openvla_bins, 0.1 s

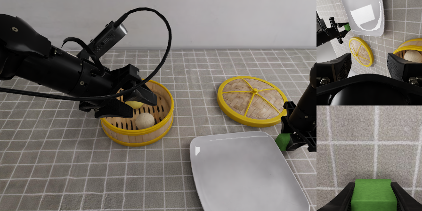R 349 96 607, 0 70 71, 3 71 -70, 31. L -37 -2 422, 70 33 63, -71 36 60, 59. Camera 532, 0 -69 -72

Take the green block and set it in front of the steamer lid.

128 128 128 128 128 128 50 128 128 128 128 128 128 154
